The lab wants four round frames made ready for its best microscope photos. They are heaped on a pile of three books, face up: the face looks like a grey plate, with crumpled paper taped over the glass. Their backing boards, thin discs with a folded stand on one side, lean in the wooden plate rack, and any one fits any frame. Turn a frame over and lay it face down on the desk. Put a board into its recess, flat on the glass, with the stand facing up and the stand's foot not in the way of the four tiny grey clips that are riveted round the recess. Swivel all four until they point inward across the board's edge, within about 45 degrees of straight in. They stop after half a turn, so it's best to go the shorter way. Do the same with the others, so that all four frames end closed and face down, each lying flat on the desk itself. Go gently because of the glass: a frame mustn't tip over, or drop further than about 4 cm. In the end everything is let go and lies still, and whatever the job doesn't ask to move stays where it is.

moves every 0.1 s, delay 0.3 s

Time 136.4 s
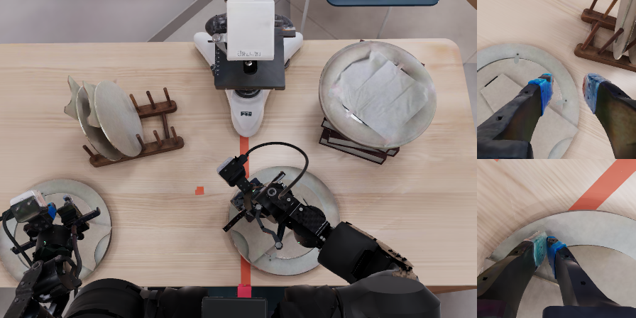C570 R500746317471592527571502570000e552682268 L410713308474557578590486540026e418655221

R503498495
R502489497
R501481499
R500485502
R499494502
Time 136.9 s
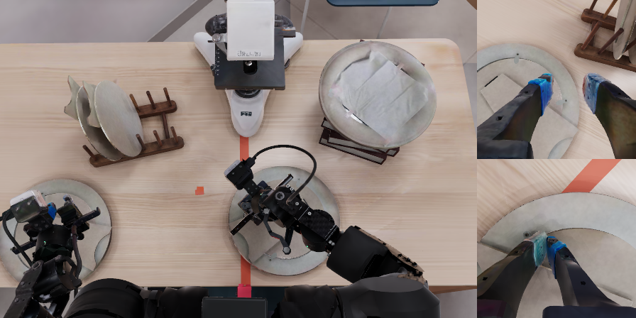C570 R503745314473593526571501570000e555681267 L410713308474557578590486540026e418655221

R501499502e498502497
hold
hold
R498500498
hold
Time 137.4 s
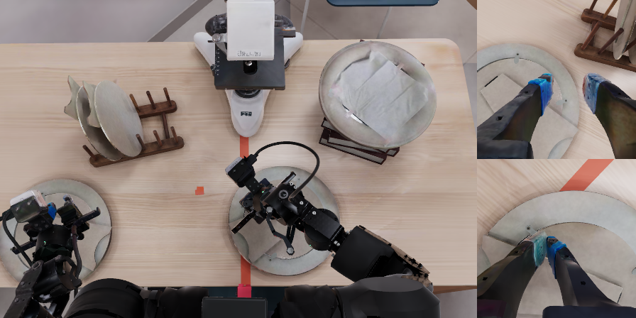C570 R504741315473593527572500570000e557681266 L410713308474557578590486540026e418655221

hold
hold
hold
hold
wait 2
R496497499499494499518
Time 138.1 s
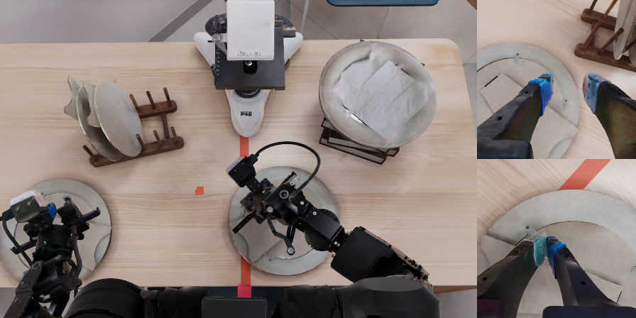C570 R504741315473593527572501570000e556681266 L410713308474557578590486540026e418655221

R491494499498489498518
R487493501498486497536
R486494501499485496525
R488498499498484495535
R489500498498484495524
R489500499498484495536
R489501498498484494525
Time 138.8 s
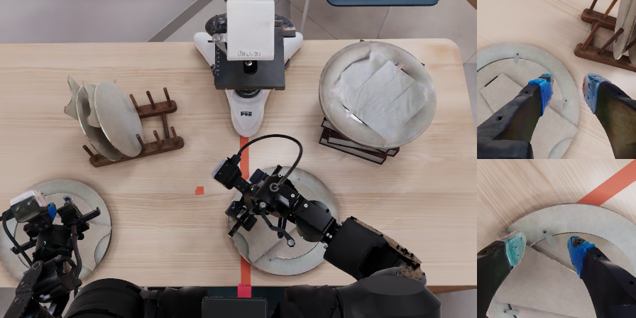C570 R499738313473595517556501583045e553680270 L410713308474557578590486540026e418655221

R493501501499491496513
R494500501500492497507
R496501500499491497506
R493500499499490497500
R496500500499492497500
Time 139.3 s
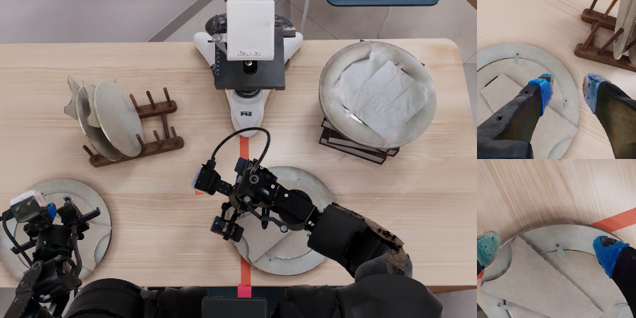C570 R493739312477597508533500594089e547679276 L410713308474557578590486540026e418655221

R496500500499492497500
R496500501500492497500
R494500500500492497500
R497500501500495498500
R500500502
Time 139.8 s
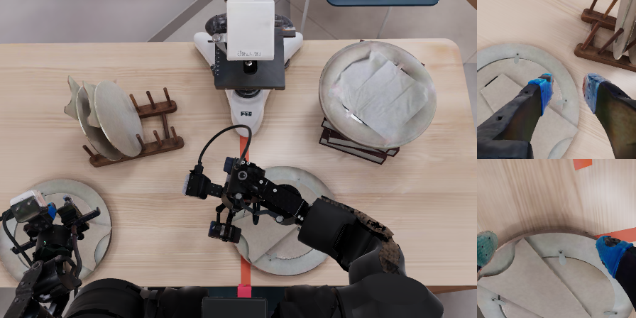C570 R490738311480598503519501598092e544678279 L410713308474557578590486540026e418655221

R503501503
R502501502
R502501502
R502500502
R502500502
hold
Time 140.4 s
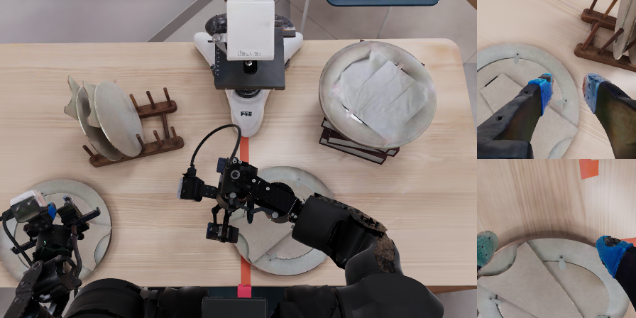C570 R488739311481598501513501599092e542677280 L410713308474557578590486540026e418655221

hold
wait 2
R500512500
R500523500
R501526498
R500523498
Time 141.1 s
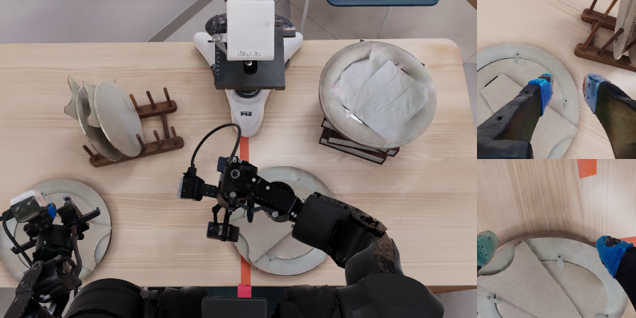C570 R488740311481598502513501599092e542677281 L410713308474557578590486540026e418655221

R507516495
R514508494
R520503494
R525502495
R532502494
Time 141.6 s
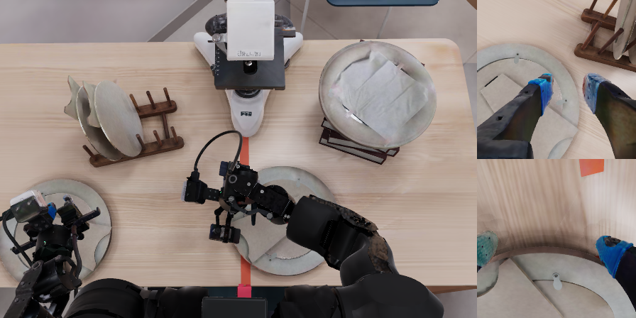C570 R490748311482598502513500599092e541678280 L410713308474557578590486540026e418655221

R541503494
R534504494499501497500
R534504494499501496500
R537503493
R532503494
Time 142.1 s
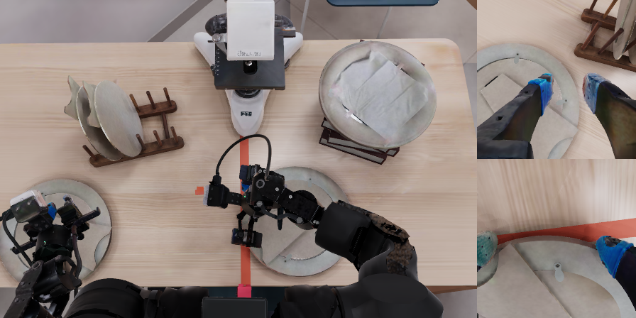C570 R502748310479598502513500599092e552677277 L410713308474557578590486540026e418655221

R535504494499501497500
R537503492
R533504493
R536504494499501496500
R537502493
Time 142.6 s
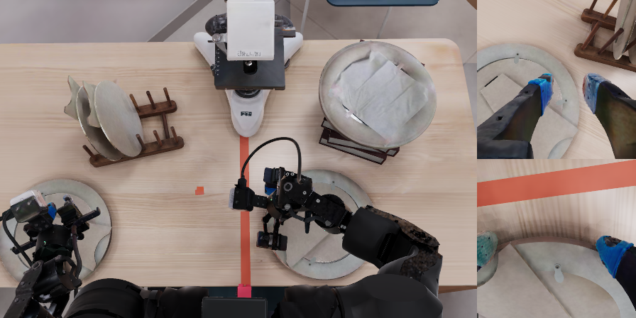C570 R513748308478598502512501599092e561675274 L410713308474557578590486540026e418655221

R532502494
R535503494500501497500
R537503493
R533503494500500497500
R537503494499501495500
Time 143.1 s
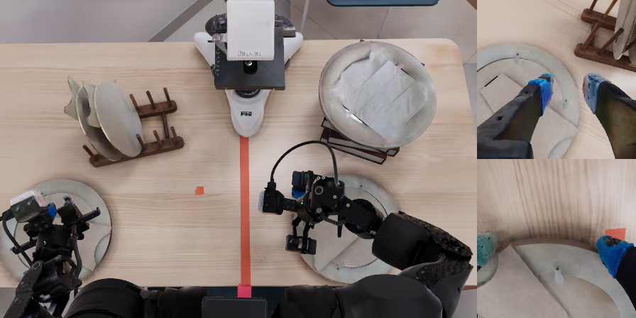C570 R527748306478598502512501599092e571670270 L410713308474557578590486540026e418655221

R537502493
R534503494499501497500
R537504494500500496500
R539503493
R536502494499501495500
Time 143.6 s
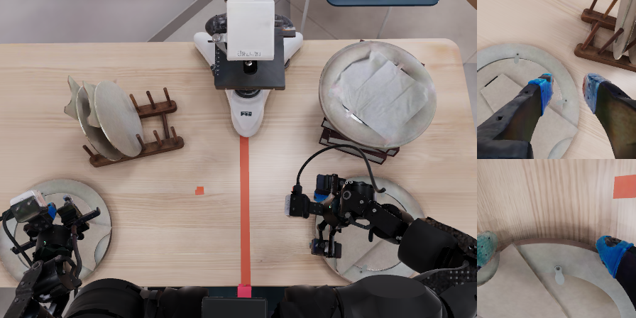C570 R539748304478598501512501599092e577666267 L410713308474557578590486540026e418655221

R540503493499502495500
R539502492
R535503493499500496500
R533503493499500494500
R527503492499500497500
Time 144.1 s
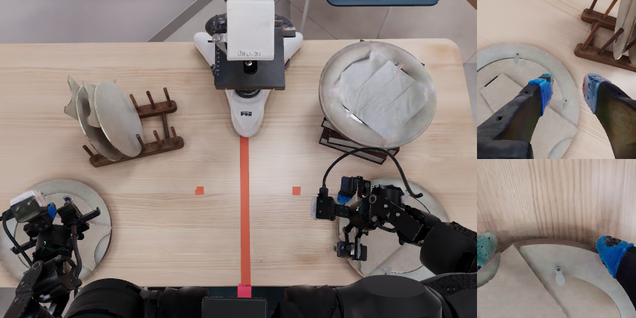C570 R553748303476597503513500599092e582661264 L410713308474557578590486540026e418655221

R530502492499501497500
R533503492499501495500
R520494493498500495500
R507485494498500496500
R499474497
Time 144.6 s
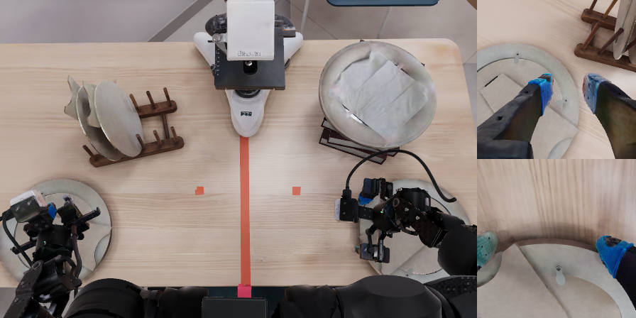C570 R562748303477597503513500599092e584658263 L410713308474557578590486540026e418655221

R495468501
R497478502
R498491502
R498498502
R499499502
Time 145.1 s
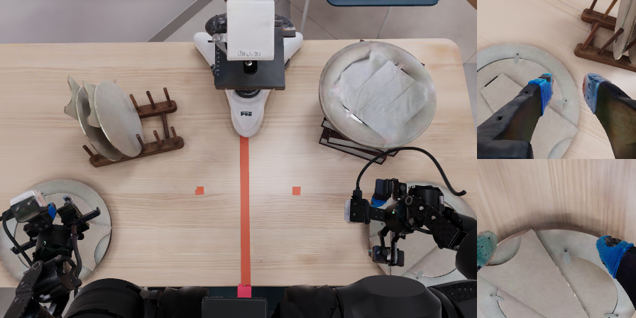C570 R566740300483598500514503599092e587652260 L410713308474557578590486540026e418655221

R500499502
hold
hold
hold
hold
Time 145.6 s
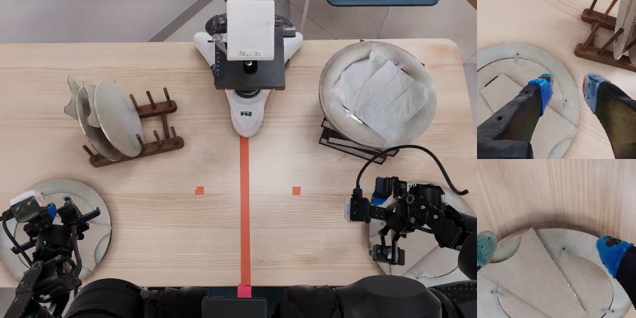C570 R566738300483598500513502599092e588651260 L410713308474557578590486540026e418655221

R496499503501504504500
R493498506502508508500
R493498509503512511495
R494499508502514511495
R494499508502515511495
R493499509503515512500
R493499510503514512495
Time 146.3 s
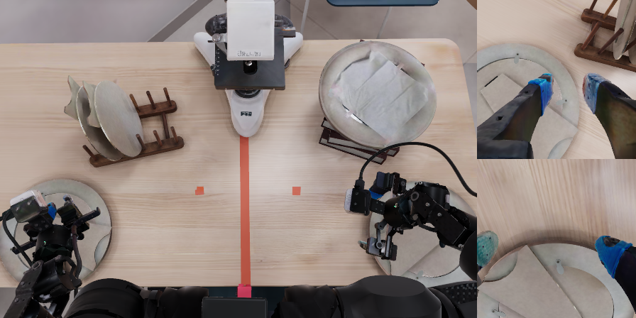C570 R561737304468595508527501596088e588651259 L410713308474557578590486540026e418655221

R492499509503514512500
R491499510503514513495
R490500509502514513500e499503503
R491500509502514513495e498503503
R491501507502513513500
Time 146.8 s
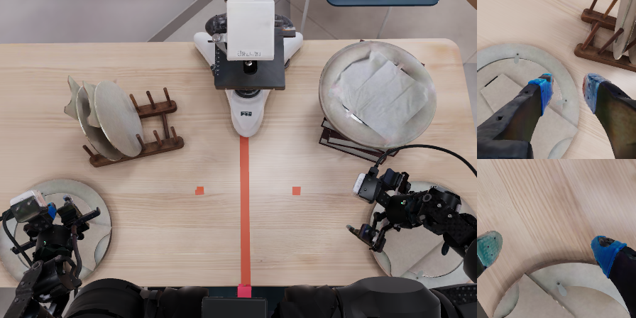C570 R557735309452584523550505587081e588652258 L410713308474557578590486540026e418655221

R491500509503513513495
R491500506502513513500
R491499507502514513495
R492499508503514513500
R492499507503514513495
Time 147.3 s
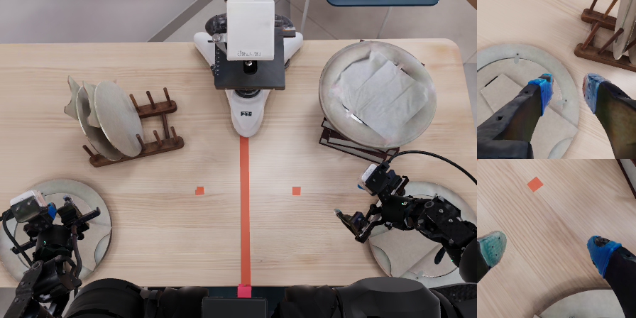C570 R552733314441571539565514574075e587654258 L410713308474557578590486540026e418655221

R493499506502514513500
R493498506502513513495
R493498506503513513500
R495498506503514513500
R495498506502514514500
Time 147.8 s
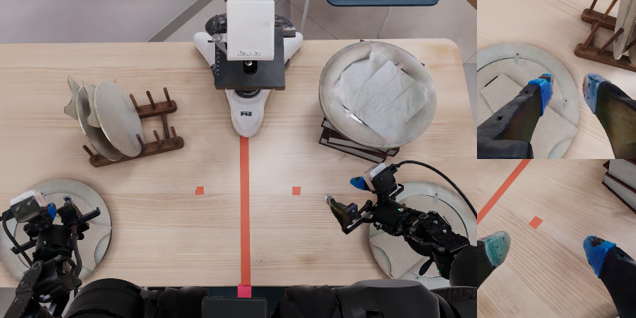C570 R547731319437551559577530556067e585659257 L410713308474557578590486540026e418655221

R496498505502514513494
R496498505503514513494
R497498504503514513494
R497498503502514514500
R498497503502514514500
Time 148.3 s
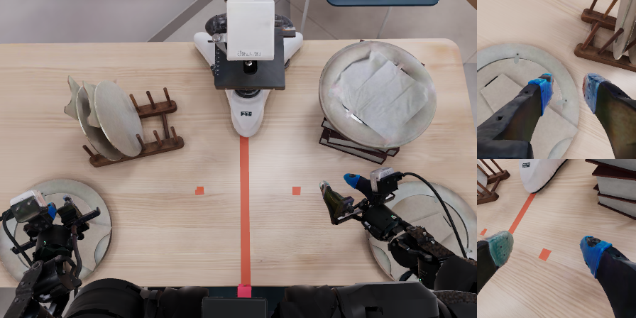C570 R544728322443534575580545541061e582663255 L410713308474557578590486540026e418655221

R498497503502514513500
R499497503503514513495
R499497503503514513495e485516487
R500498502502514513494e483516485
R502497502502515514500
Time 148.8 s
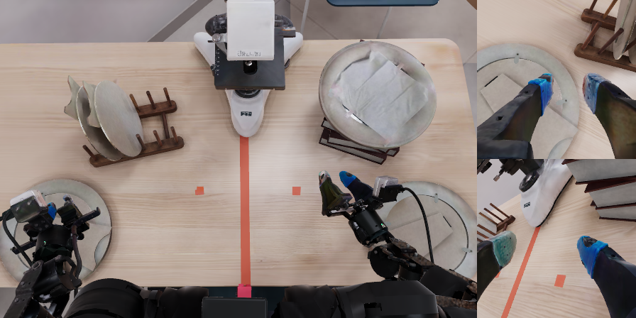C570 R543725326459516590574563523055e577670251 L410713308474557578590486540026e418655221

R502497502503514514500
R501496502503514513500
R502497501502515513500e478514487
R502497501502515514500e475514485
R502497501503515514500
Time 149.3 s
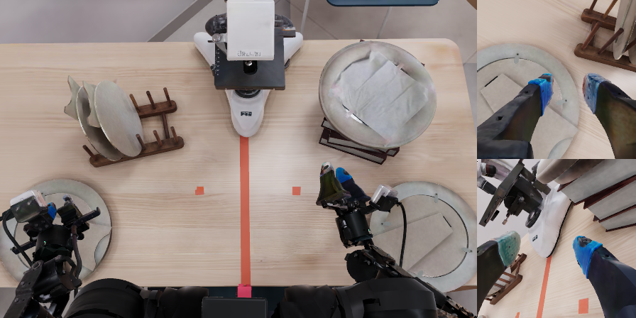C570 R543722328478504597562577511050e570676247 L410713308474557578590486540026e418655221

R503496502503514514500
R503497502503514514500
R503497502503514513500e470511491
R502497502503514513500e466511490
R506499500503516514500
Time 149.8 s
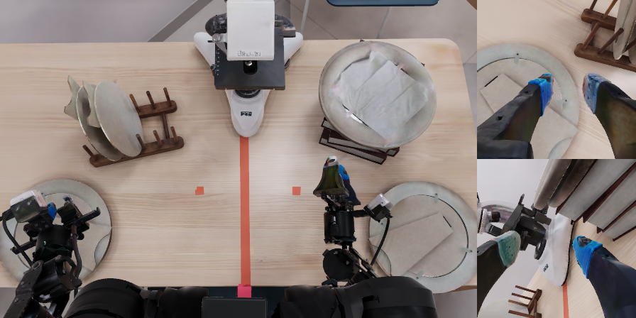C570 R544720330503497600544590501050e560681243 L410713308474557578590486540026e418655221

R506499501503515514500
R504499502502514514500
R504497504503514514500e470505501
R504496504503515514500e467504502
R503497503503513512500
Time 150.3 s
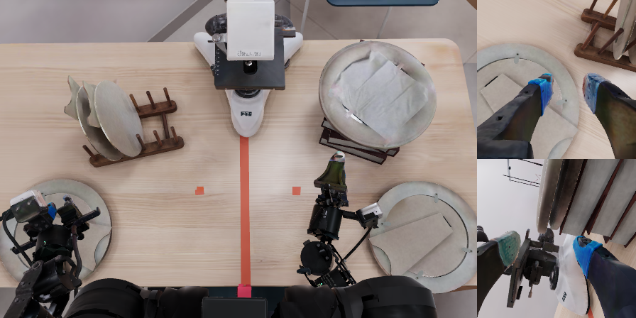C570 R547718331531496595519598498050e547685241 L410713308474557578590486540026e418655221

R503497504503511510500
R502499502502506506500
R499500501500502503500
R499503499
R499502499
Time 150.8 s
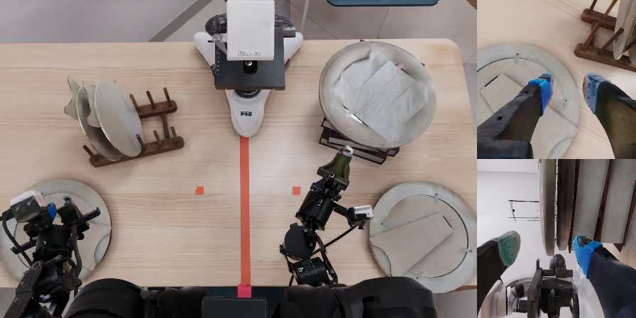C570 R548716333549498587502600501050e538686243 L410713308474557578590486540026e418655221

R498502499
R499502499
R499501500
hold
hold
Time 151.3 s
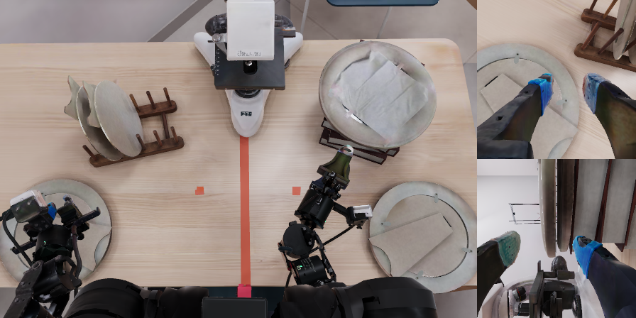C570 R548716333550499587501600501049e537687243 L410713308474557578590486540026e418655221

R504501506
R508501512
R511499517
R511499518
R512500517
R511500516
R507500510
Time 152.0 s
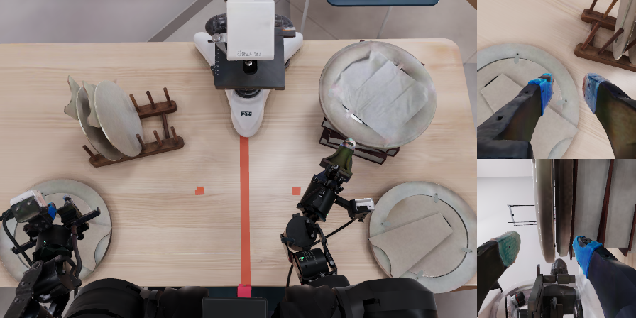C570 R551716338550500586500600501049e537687247 L410713308474557578590486540026e418655221

R502500504500500500460e492500504
R500500501500500500460e493500501
R501501500500501500464
R501502500499500500482
R500502500499500500482
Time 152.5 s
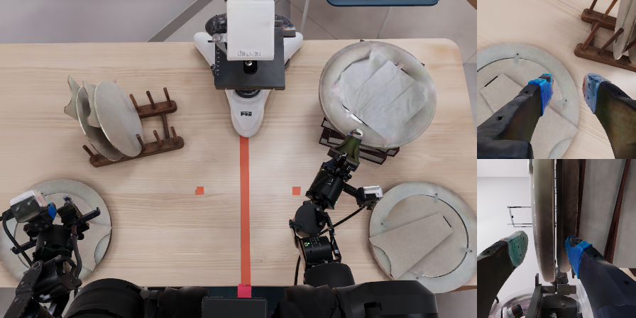C570 R554716343550499586501600501027e535687251 L410713308474557578590486540026e418655221

R500502500499500500482
R500497500
R500492500
R498486497
R496482493
R496486494e493499489
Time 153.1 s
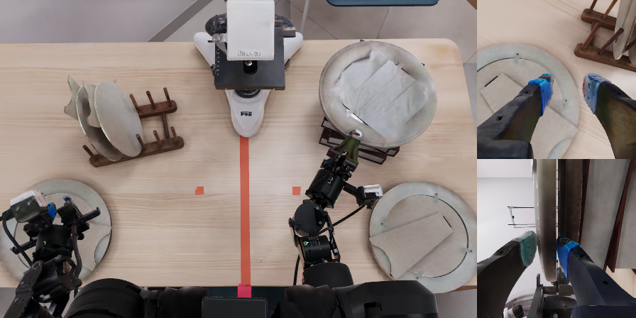C570 R554715343551500586500600500019e534687250 L410713308474557578590486540026e418655221

R497489499504499499490e493499496
R499491502504499499490
R500491502504500499490
R499491501503500499490
R499491502503500499490
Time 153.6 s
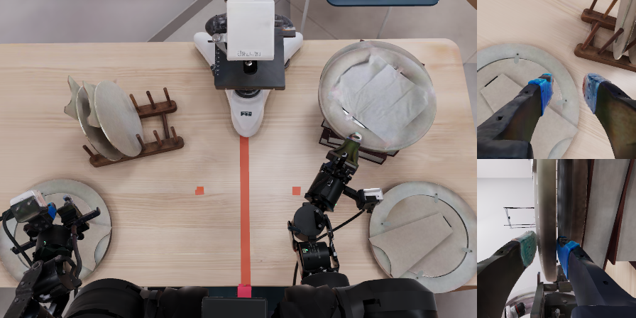C570 R553713340551503586499600497019e533687246 L410713308474557578590486540026e418655221

R500491502503500499490
R500492502503500499490
R500493502503500499490
R500495501
R500497501
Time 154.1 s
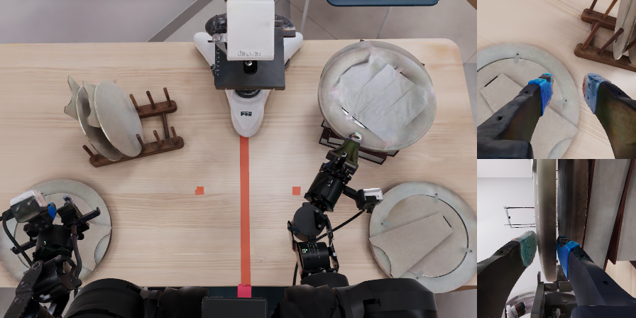C570 R553713340551502586500600498019e533687246 L410713308474557578590486540026e418655221

R500498501
R500498501
hold
hold
hold
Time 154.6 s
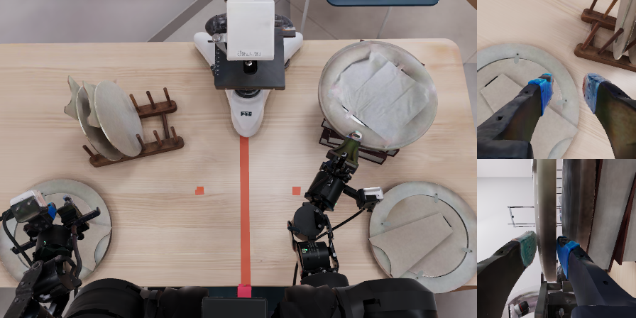C570 R553712341551500586500600499019e533687246 L410713308474557578590486540026e418655221

hold
R498490492503499495490
R496480483506498490490
R494473473508498486490
R492472470508498484490
R493469469509498483490e522495475
R494469469509498483490e528494477
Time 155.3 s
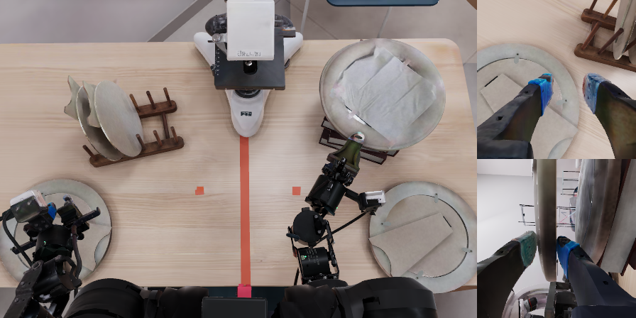C570 R552704335549487586512599508019e534686241 L410713308474557578590486540026e418655221

R492469471508498483490
R491469472508499483490
R494469473509500484490
R496470474510501484490e524492489
R495472477509502483490e524493493
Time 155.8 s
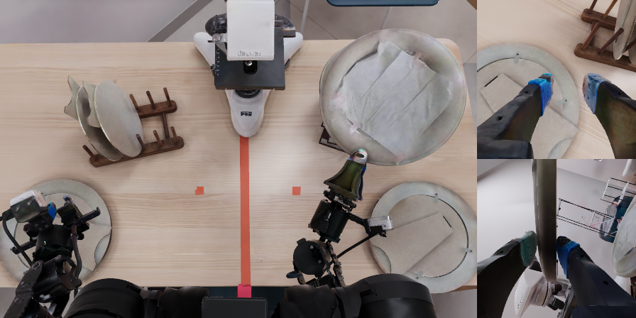C570 R549686322539457582541587526019e542683231 L410713308474557578590486540026e418655221

R491474480509501483490
R488477483508501483490
R490479484508503483490
R488481486508503482490
R487483487508504483490
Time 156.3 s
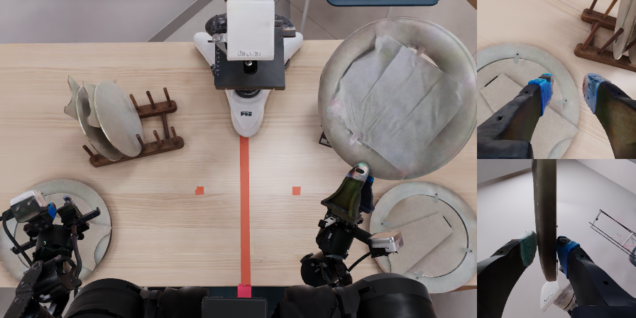C570 R545670311523432570563565542019e548681227 L410713308474557578590486540026e418655221

R487486490508504483490
R486488491509504483490
R484491494509504482490e495502503
R484493495508505482490e494503503
R485498498507506484490
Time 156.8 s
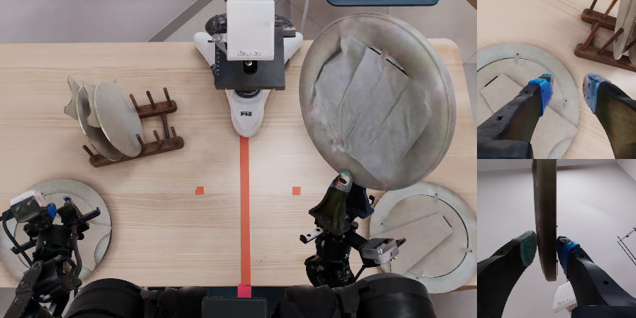C570 R536660306500418557579535550019e550680227 L410713308474557578590486540026e418655221

R485499499508506484490
R483501500508505483490
R482503500507504483490
R483506501507504483490
R483508502507505483490
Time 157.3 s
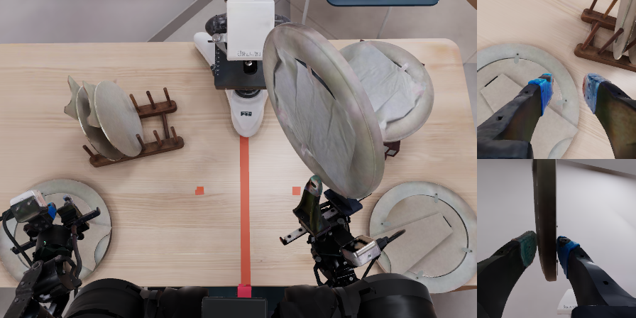C570 R524657304472414543586498551019e550682230 L410713308474557578590486540026e418655221

R484510503507505484490
R484512503507504484490
R486514504507504484490
R487515504507504484490
R489516505507504484490
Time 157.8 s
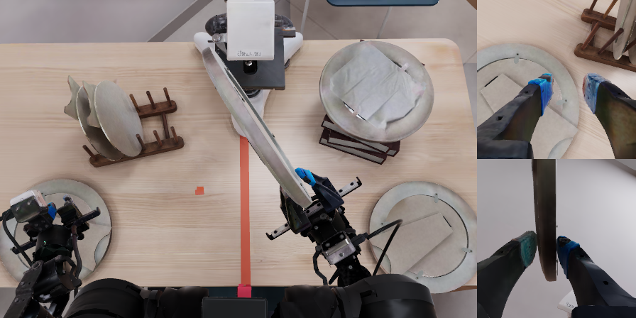C570 R514660304448422534582466547019e553682235 L410713308474557578590486540026e418655221

R490517505507504484490
R492518505506505484490e515496510
R493519505506504484490e516495509
R494521504506503484490
R495522504506503484490
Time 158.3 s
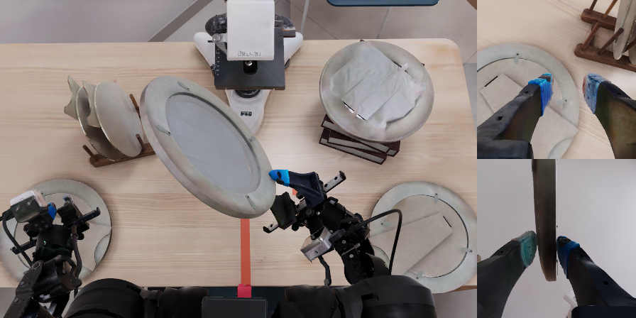C570 R505668306425440527566435539019e556683240 L410713308474557578590486540026e418655221

R498522504506503485490
R498523504506503485490
R499523504505503484490
R499524503505502484490
R497523500505501485490
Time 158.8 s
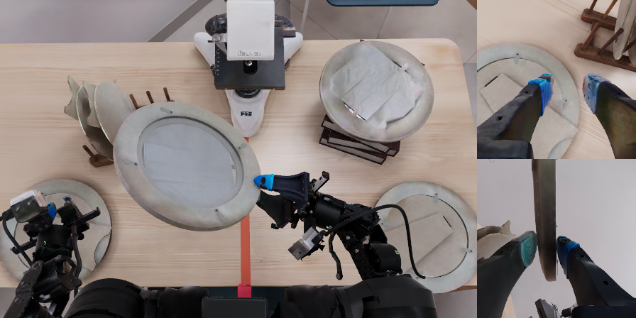C570 R500682307407470523536412530019e562681244 L410713308474557578590486540026e418655221

R496522500505501486490
R495522499505500486490
R493522498505500486490
R489522496506499486490
R486520495506498487490
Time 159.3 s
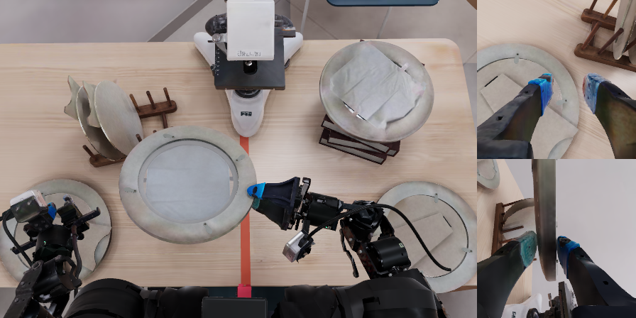C570 R498697307402501521504403525019e565679246 L410713308474557578590486540026e418655221

R489507497504499495490
R488502497504499498490
R485503497506498497490
R484505496505498497490e501499507
R485501496504498500490e503498508
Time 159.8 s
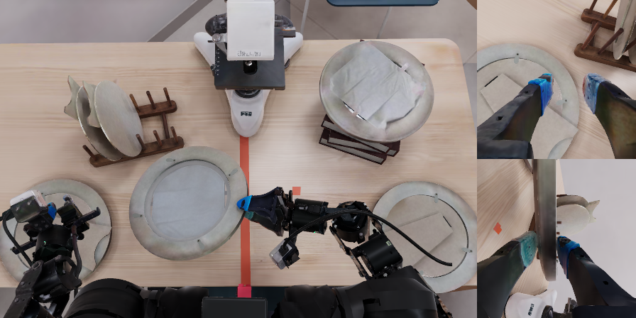C570 R494710304406528519475405519019e566679247 L410713308474557578590486540026e418655221

R489499496503498500490
R491500497503499500490
R492498499503500501490
R490496498502500503490e504497508
R488495498502499503490e505496510
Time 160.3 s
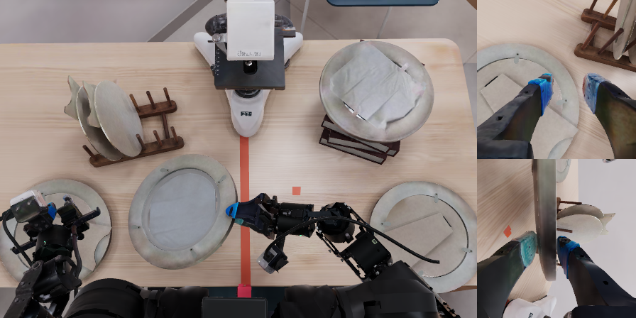C570 R490716302410539517462408512019e566679250 L410713308474557578590486540026e418655221

R490497496503498502490
R493497497502499502490
R494494498501500504490
R494491499501500506490e503498504
R494490499501500507490e503498504
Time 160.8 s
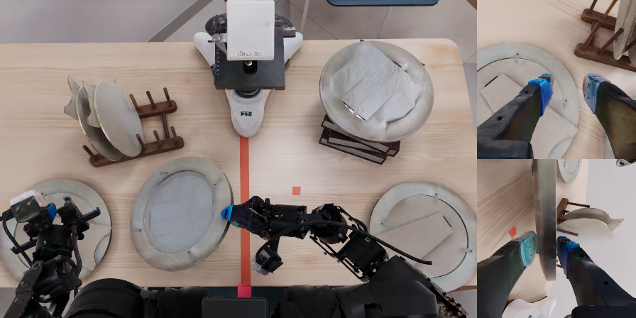C570 R488719302412545517456411509019e567678253 L410713308474557578590486540026e418655221

R495491499501499506490
R495492499500500506490
R496495499500500504490
R497497498
R498499499
